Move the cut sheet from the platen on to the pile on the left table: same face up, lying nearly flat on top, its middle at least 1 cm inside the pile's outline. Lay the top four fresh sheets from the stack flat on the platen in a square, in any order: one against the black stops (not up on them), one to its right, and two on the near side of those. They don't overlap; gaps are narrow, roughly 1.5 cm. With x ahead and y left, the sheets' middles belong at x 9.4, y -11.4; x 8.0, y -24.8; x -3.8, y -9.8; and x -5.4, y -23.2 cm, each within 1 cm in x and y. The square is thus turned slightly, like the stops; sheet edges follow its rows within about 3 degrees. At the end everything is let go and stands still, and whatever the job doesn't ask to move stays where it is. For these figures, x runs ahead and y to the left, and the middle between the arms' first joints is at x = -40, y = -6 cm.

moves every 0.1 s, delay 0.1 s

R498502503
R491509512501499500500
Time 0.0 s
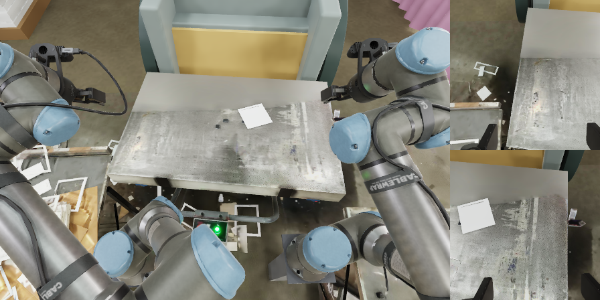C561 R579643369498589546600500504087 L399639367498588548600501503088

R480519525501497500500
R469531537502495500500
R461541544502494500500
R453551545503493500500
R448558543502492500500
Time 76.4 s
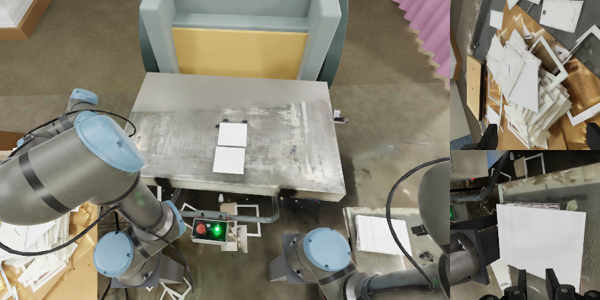C561 R650717292437577498577563489023 L345704338452564440541576550088

R524530497507506519500
R520527496507505515500
R515522496506504511500
R509513497504503507500
R504506499502502503500
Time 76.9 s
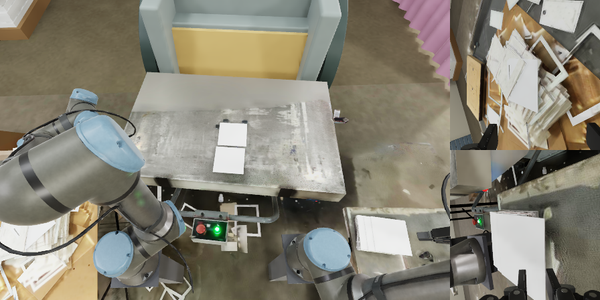C561 R659729290420559510558581491023 L345704338452564440541576550088

R501502500
hold
hold
hold
R497504501
R493507501
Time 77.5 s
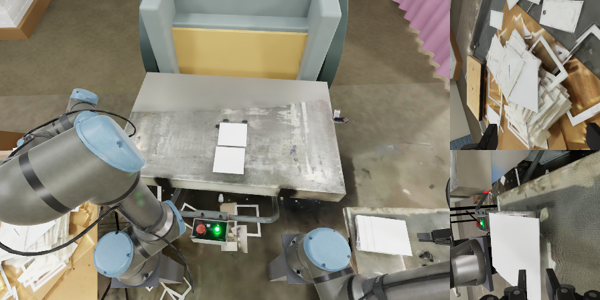C561 R660730290419557512557582492023 L345704338452564440541576550088

R488510502
R487509502
R487509503
R487509502
R487509503
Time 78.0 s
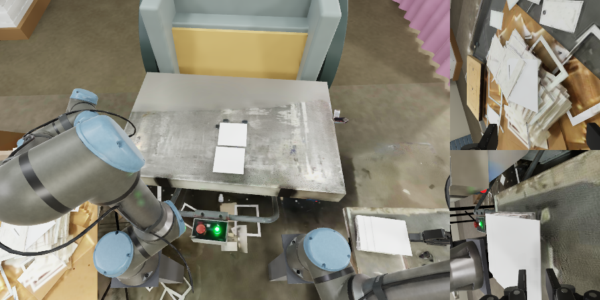C561 R655734290419557512557582492023 L345704338452564440541576550088

R486509502
R491497502
R496485501
R500475501500500500477
R502476501500500500477
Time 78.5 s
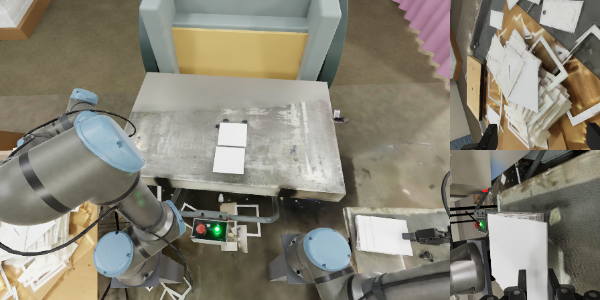C561 R650733291419557512557582492022 L345704338452564440541576550088

R496473502500500500480
R492470502500500500493
R490457514500500500494
R493449525
R494449542496500492500
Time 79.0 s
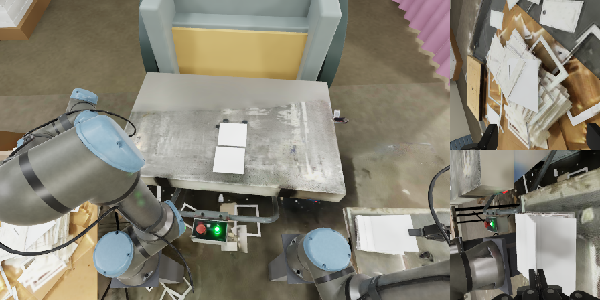C561 R648719294418557512556582492002 L345704338452564440541576550088

R492456549492500485500
R489461555491501482500
R488462554494502484498
R485462553498503487498
R483462553500503489498
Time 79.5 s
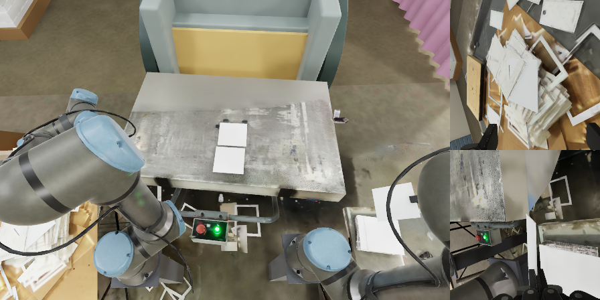C561 R644699316432573507571568483002 L345704338452564440541576550088

R480461552501502493498
R479461552502502495498
R486474533502501498498
R494488515
hold
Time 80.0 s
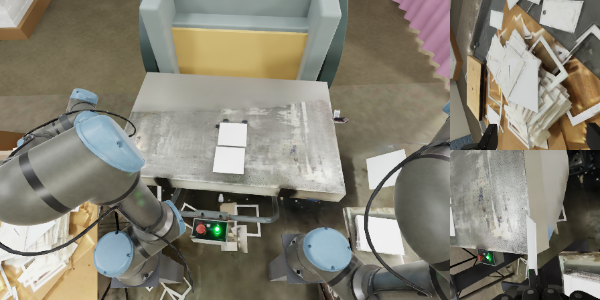C561 R636684336439579510577561482002 L345704338452564440541576550088

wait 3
R499502505
R494507519
R485514539500500499498
R473521559501500499498
R459526573
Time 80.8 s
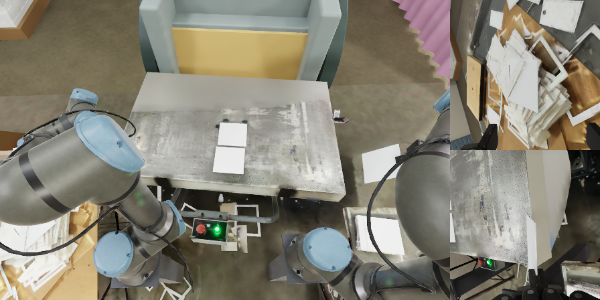C561 R634687345440579511577561482002 L345704338452564440541576550088

R444528581502500501498
R427529583502499503498
R412527579502499505498
R399524570501498507498
R391520556500497508498
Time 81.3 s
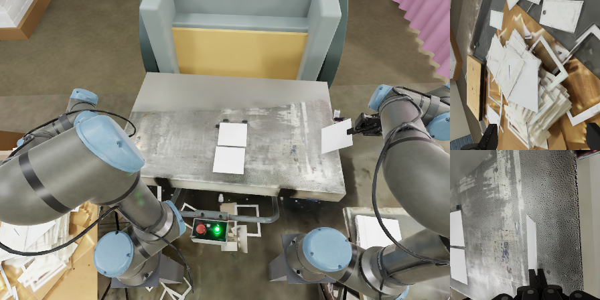C561 R604699381437577513575564485002 L345704338452564440541576550088

R388517541499496509498
R392513526498495509498
R401509513498495509498
R416506503498495508498
R436504497498496506498
